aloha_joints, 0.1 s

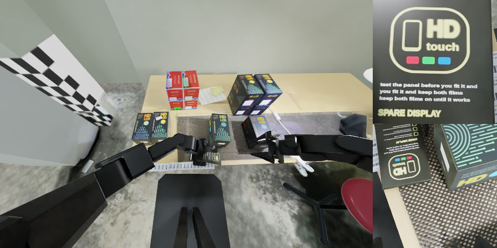R joints -18 78 61 -112 -41 25 12, 357 -271 173, 22 61 -76, 94 -34 0, 59. L joints 21 -13 -63 79 15 -43 -41, 362 -81 16, -9 -55 -83, -99 16 0, 98. Torso joints 13. Base. Camera 217 26 627, 50 1 -87, 1 -100 0
[0.375, -0.220, -1.097, 1.375, 0.267, -0.743, -0.721, 0.98, -0.313, 1.364, 1.066, -1.951, -0.715, 0.445, 0.217, 0.59, 0.013, 0.000, 0.000, 0.000]

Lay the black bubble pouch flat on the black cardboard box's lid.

[0.378, -0.217, -1.099, 1.367, 0.260, -0.742, -0.718, 1.00, -0.313, 1.364, 1.066, -1.951, -0.715, 0.445, 0.217, 0.60, 0.013, 0.000, 0.000, 0.001]
